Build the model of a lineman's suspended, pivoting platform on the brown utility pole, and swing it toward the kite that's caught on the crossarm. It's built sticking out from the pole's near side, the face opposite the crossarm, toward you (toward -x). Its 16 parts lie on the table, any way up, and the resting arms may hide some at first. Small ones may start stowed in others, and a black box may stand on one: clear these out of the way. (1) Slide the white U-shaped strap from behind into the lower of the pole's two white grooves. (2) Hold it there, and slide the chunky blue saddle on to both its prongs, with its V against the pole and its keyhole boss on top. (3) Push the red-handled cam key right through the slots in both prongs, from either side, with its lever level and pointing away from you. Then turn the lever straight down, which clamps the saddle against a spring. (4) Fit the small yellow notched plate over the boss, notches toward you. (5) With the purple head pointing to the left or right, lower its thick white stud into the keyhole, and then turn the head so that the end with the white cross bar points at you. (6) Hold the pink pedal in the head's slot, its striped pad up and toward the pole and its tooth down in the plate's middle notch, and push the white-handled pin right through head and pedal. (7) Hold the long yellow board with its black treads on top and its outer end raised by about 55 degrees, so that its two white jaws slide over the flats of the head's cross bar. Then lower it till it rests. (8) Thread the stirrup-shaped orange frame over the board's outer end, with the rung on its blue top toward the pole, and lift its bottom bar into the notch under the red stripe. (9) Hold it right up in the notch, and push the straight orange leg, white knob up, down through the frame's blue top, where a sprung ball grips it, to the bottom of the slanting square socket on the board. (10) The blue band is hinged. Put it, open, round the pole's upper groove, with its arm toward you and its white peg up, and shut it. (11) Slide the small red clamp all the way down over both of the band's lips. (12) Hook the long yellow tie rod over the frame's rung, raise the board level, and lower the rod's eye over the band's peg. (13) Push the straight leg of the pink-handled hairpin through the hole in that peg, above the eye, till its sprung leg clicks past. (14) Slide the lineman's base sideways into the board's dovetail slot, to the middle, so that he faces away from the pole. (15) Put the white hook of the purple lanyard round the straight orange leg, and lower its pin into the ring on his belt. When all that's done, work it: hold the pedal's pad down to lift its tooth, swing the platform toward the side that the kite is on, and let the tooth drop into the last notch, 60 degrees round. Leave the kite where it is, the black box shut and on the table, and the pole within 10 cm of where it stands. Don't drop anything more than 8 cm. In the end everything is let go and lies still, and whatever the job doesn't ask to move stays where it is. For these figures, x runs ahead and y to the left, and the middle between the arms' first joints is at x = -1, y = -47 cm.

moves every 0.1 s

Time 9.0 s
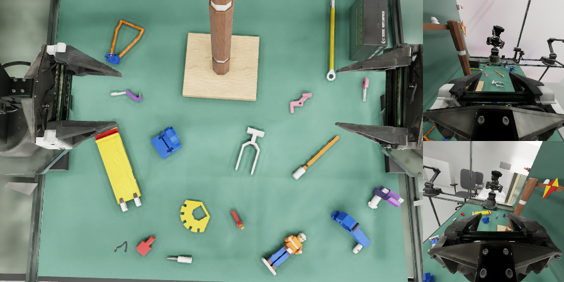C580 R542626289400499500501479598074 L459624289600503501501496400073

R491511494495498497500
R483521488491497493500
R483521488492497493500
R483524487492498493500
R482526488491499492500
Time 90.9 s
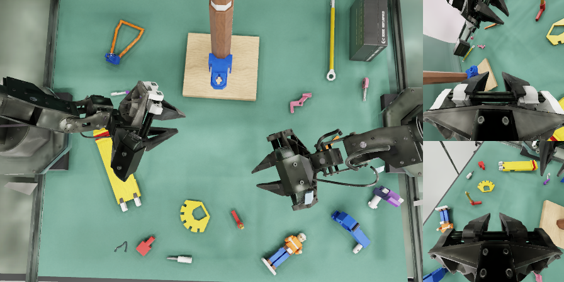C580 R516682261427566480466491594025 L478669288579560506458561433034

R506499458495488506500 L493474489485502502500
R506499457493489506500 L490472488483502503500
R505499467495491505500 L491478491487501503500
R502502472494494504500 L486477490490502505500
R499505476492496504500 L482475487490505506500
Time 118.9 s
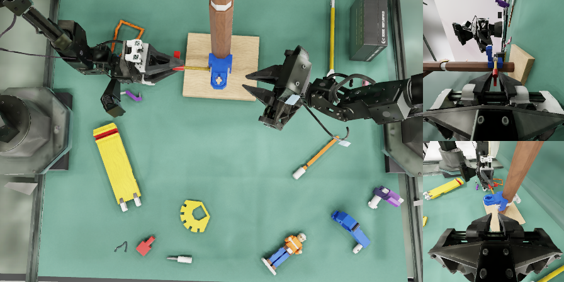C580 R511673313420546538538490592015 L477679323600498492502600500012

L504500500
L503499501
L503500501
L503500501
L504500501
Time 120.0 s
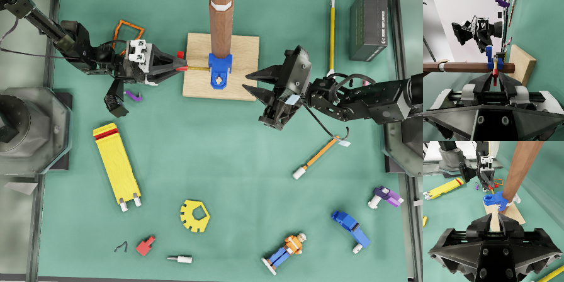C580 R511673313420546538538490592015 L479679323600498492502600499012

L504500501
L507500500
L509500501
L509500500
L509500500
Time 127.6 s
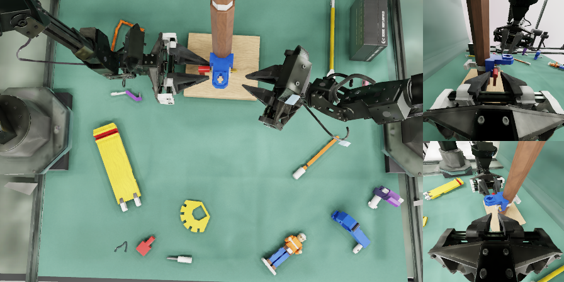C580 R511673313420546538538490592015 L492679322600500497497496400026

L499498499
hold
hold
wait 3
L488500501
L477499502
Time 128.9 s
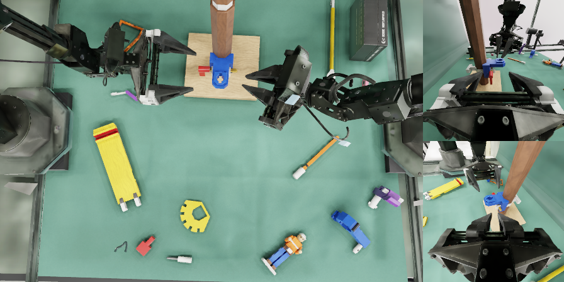C580 R511673313420546538538490592015 L484670317600504494494504400073

L503460462511505505500
L499456458511504505500
L496457458510503506500
L499463455506502510500
L504468455502500513500
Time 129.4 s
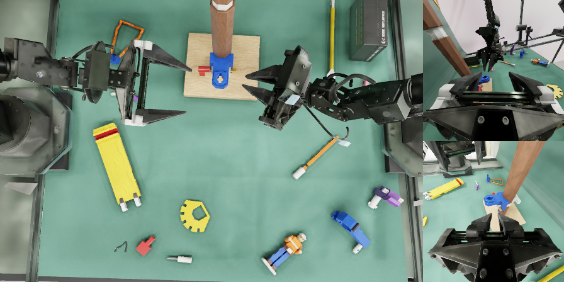C580 R511673313420546538538490592015 L483651299598515491488519402073

L516485461497499517500
L528496467494498518500
L526502480495498513500
L528508480494498512500
L531514479493498514500
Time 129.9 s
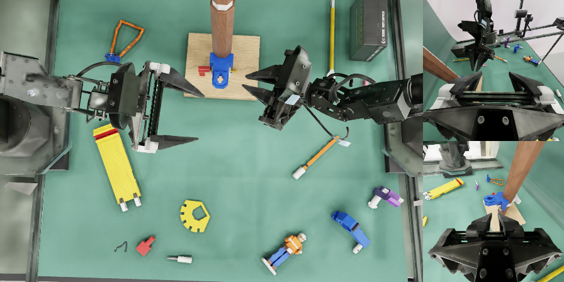C580 R511673313420546538538490592015 L491651287593536492488509401073

L530514478494499513500
L526516473496500513500
L524518469496500514500
L521518468496500514500
L516519466496501513500
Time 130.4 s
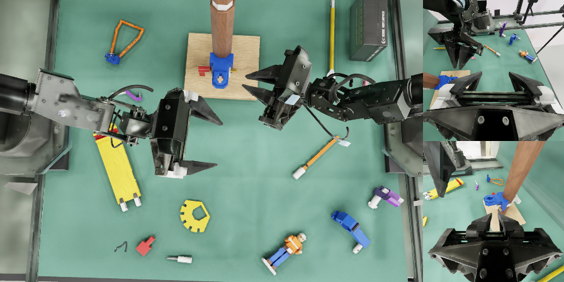C580 R511673313420546538538490592015 L498660276583555490488500401073

L512522465496501513500
L509523463496501514500
L507515473497501509500
L502514474498501508500
L498518472499500509500
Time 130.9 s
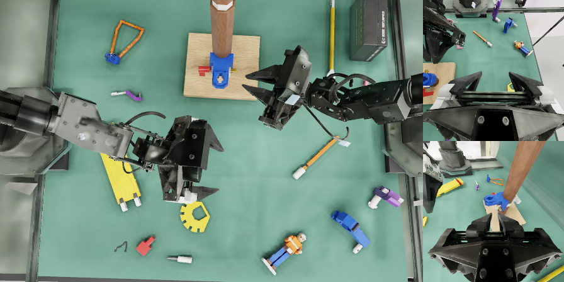C580 R511673313420546538538490592015 L498669265572569488490493401073

L495522465499501510500
L498515471501503506500
L494514475502502505500
L488517476502501506500
L482520471503502508500
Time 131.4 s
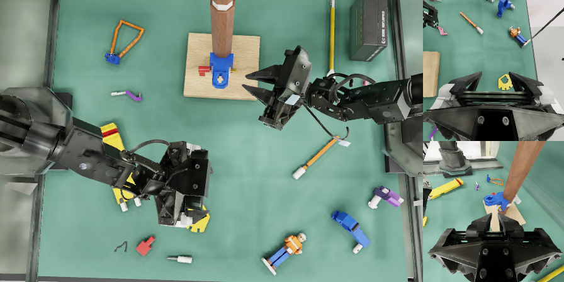C580 R511673313420546538538490592015 L493677254563577488491492401073

L487515477503503506500
L485515482504503504500
L484516486504502504500
L481518486504502504500
L483517485504502504500
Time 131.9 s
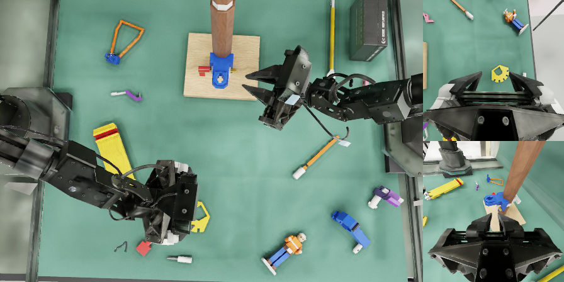C580 R511673313420546538538490592015 L485682247558581490490495401073

L489512490503502503500
L491511493503502502500
L492509494
L491510494503501502500
L492508493503502502500
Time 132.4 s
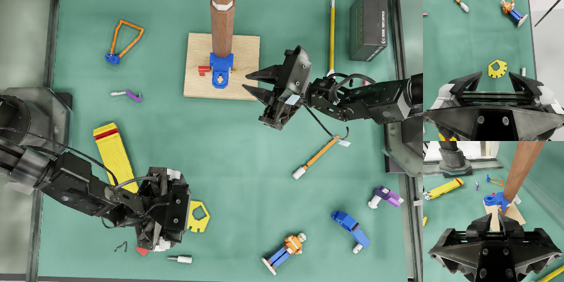C580 R511673313420546538538490592015 L481685245557582491489497401073

L492509494503501502500
L492509494502501501500
L493509494502501501500
L495508495502502501500
L497507496
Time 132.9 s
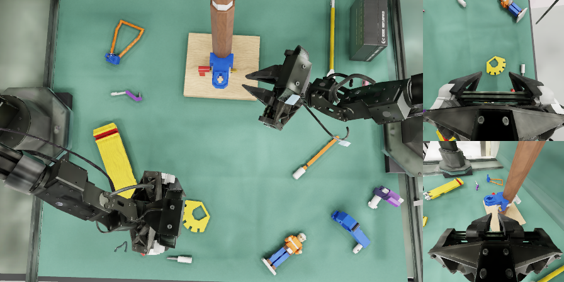C580 R511673313420546538538490592015 L478686244556582492489498401073

L499505497
L500504497
L500505497
L500505497
L501502497
L501500497
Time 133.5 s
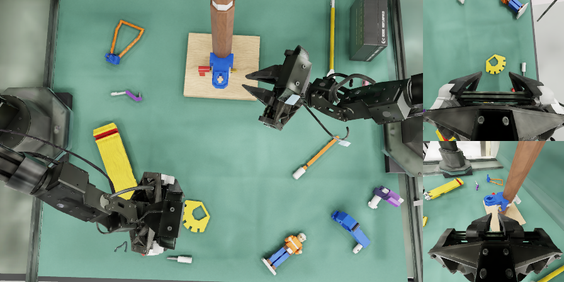C580 R511673313420546538538490592015 L477688243555583493488499401073

L502499498
L503498498
L502498499
L501499499
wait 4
L506507500
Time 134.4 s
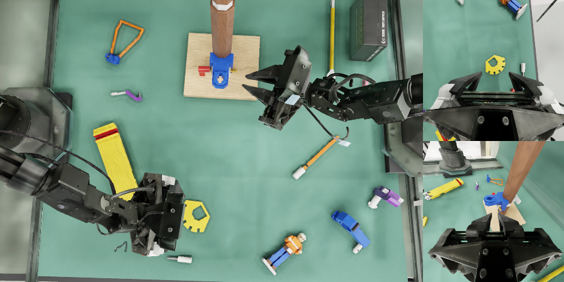C580 R511673313420546538538490592015 L478688243555583493488499401073

L511514500
L513518500
L513516502
L511513503
L510510504
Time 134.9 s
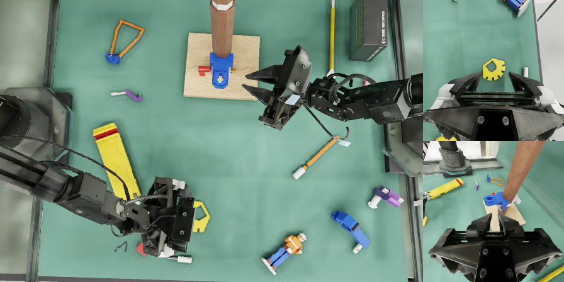C580 R511673313420546538538490592015 L482694241555583492487499401073

L509509504
L508507504
L507507504
L506504504
L506504505
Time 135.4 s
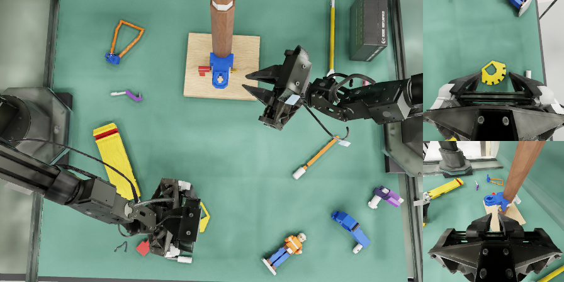C580 R511673313420546538538490592015 L484698241555583492486499401073

L507505504
L505504505
L504501505
L502501505
L502501505
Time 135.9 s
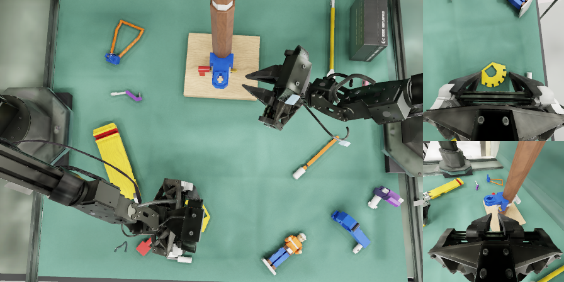C580 R511673313420546538538490592015 L486699241555583492486500401073

L501502506
L502501505500498501482
L501501505500498501482
L500501503500499501489
hold
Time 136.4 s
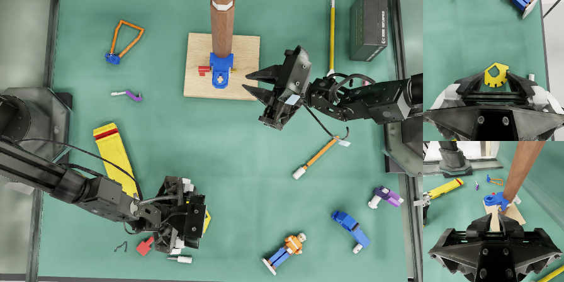C580 R511673313420546538538490592015 L487699242555583493488499401056

L498501499
L498501499
L498501499
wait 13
L499500500501500500518
L499501500500500500518
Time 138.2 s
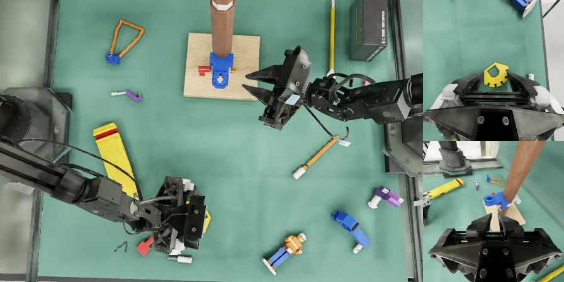C580 R511673313420546538538490592015 L486699242555583493488499401067

L499500500500500500511
hold
hold
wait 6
L495494500
L490487500
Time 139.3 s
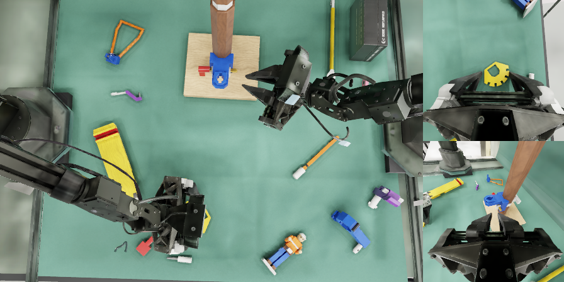C580 R511673313420546538538490592015 L485699242554584493489499401073

L486477500
L485469500
L484467500
L485468500
L491479499
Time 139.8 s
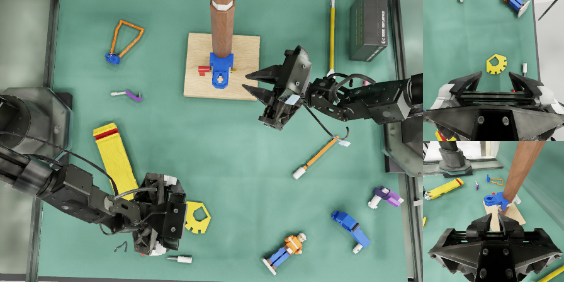C580 R511673313420546538538490592015 L478688243554584494488500401073

L498489498
L501494498
L502495499
L502495499
L503495498
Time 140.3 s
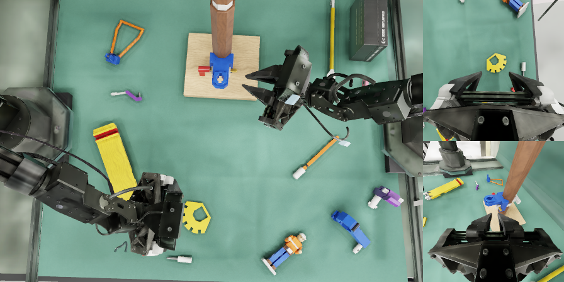C580 R511673313420546538538490592015 L477687243554584494489500401073

L502496498
L502497499
L502497499
L501498499
L502498499
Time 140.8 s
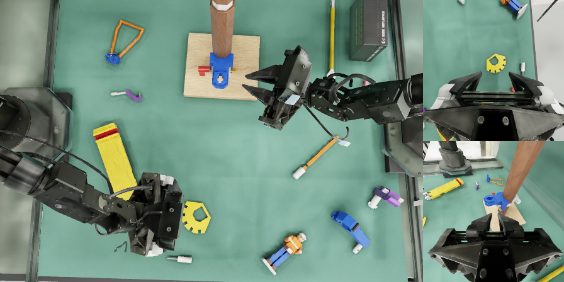C580 R511673313420546538538490592015 L477686243555583493489499401073

L502499498
hold
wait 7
L506508500
L512515499
L516521499
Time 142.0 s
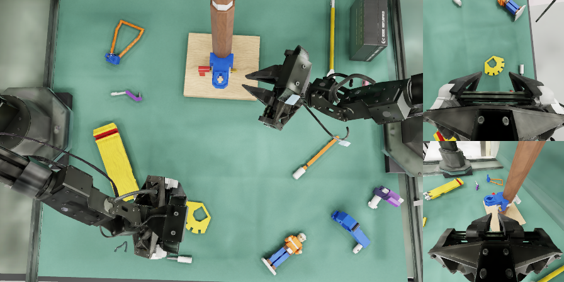C580 R511673313420546538538490592015 L480689241555583492487499401073

L517521501501498501500
L513516503
L510513504
L509512505
L508511505
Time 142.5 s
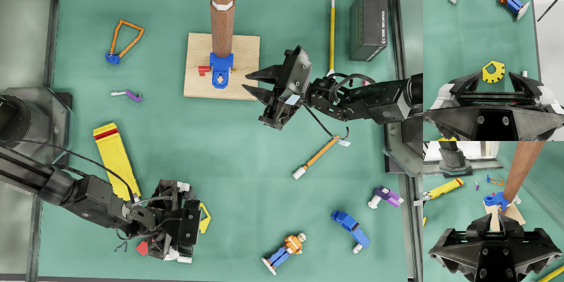C580 R511673313420546538538490592015 L485695240555583493488499401073

L508510504
L505509505
L506508504
L506508505
L506508506
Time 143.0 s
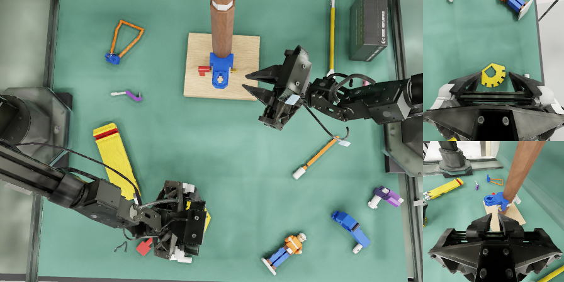C580 R511673313420546538538490592015 L487698240555583493487499401073

L504505506
L502503505
L502502506
L501502505
L501502505500499501482
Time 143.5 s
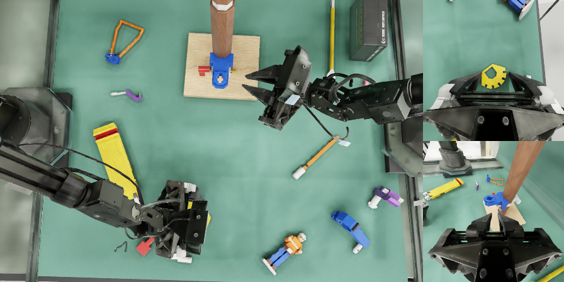C580 R511673313420546538538490592015 L487698240555583493488499401070

L500502505500499501482
L501501503500499500489
hold
hold
hold
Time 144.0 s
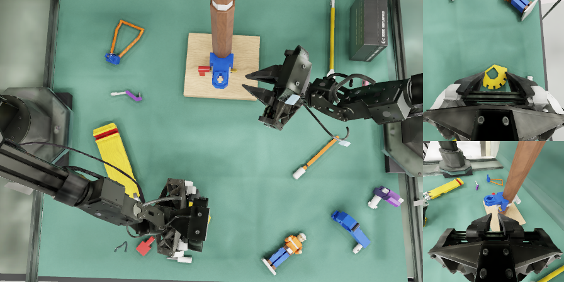C580 R511673313420546538538490592015 L488699241555583493489499401056

hold
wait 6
L499500500500500501518
L499500500500500501518
L499501501500500500511
hold
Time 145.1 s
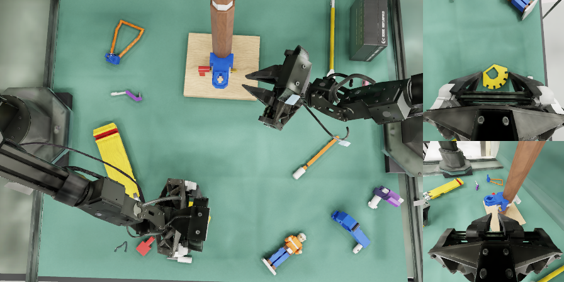C580 R511673313420546538538490592015 L488699241555584493489499401073

hold
hold
hold
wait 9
L495493499
L491486499
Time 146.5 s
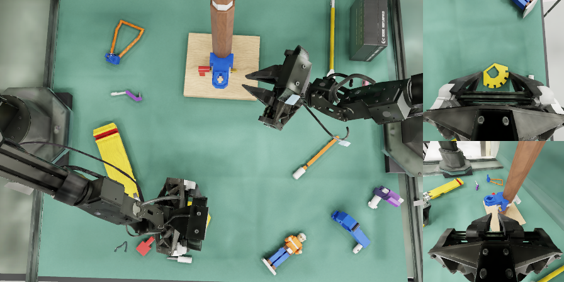C580 R511673313420546538538490592015 L487699242554584494489500401073

L486475499
L483469498
L482468497
L482471497
L488481496
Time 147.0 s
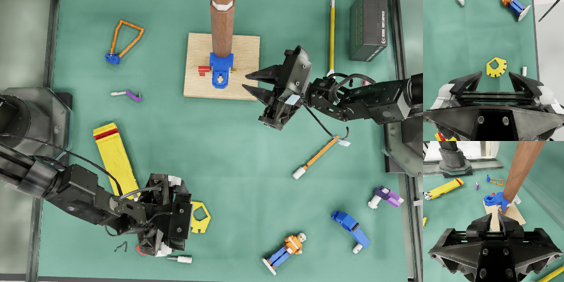C580 R511673313420546538538490592015 L480688243554584494490500401073

L494490496
L497496496
L498496496
L498496495
L499496495
